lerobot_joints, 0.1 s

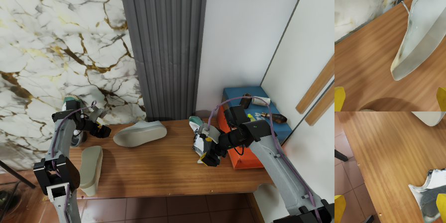R joints 10 85 92 -73 -30 -46, 304 -173 266, 26 55 -79, 89 -45 -3, 94. L joints 9 133 131 -66 33 40, 532 304 165, 40 -49 -77, -64 -75 15, 94. Camera -56 4 872, 69 -5 -72, -8 -100 -2
{"right_j1.pos": 10.1, "right_j2.pos": 85.4, "right_j3.pos": 91.7, "right_j4.pos": -72.5, "right_j5.pos": -30.0, "right_j6.pos": -46.2, "right_grip.pos": 100, "left_j1.pos": 9.2, "left_j2.pos": 132.7, "left_j3.pos": 131.0, "left_j4.pos": -66.2, "left_j5.pos": 33.3, "left_j6.pos": 39.9, "left_grip.pos": 99}

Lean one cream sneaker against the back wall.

{"right_j1.pos": 10.1, "right_j2.pos": 85.4, "right_j3.pos": 91.7, "right_j4.pos": -72.5, "right_j5.pos": -30.0, "right_j6.pos": -46.2, "right_grip.pos": 100, "left_j1.pos": 7.1, "left_j2.pos": 137.2, "left_j3.pos": 133.4, "left_j4.pos": -68.7, "left_j5.pos": 37.2, "left_j6.pos": 52.7, "left_grip.pos": 100}
